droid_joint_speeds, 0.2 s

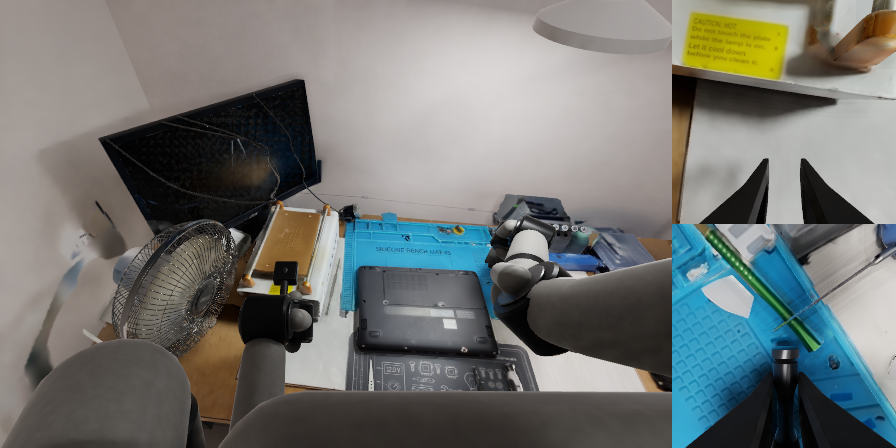R joints -22 -13 49 -56 -19 45 4, 562 -361 20, 35 -26 -90, -59 -81 0, 16. L joints 36 5 -10 -142 -8 81 3, 384 152 75, 44 1 -90, 0 -100 -1, 19. Torso joints 706. Base. Camera 65 59 690, 70 0 -72, 0 -100 0

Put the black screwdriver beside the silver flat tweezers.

[0.21, -0.39, 0.02, -0.99, -0.47, 0.54, -0.30, 1.00, 0.00, 0.00, 0.00, 0.00, 0.00, 0.00, 0.00, 0.78, 0.000, 0.000, 0.000, 0.00]
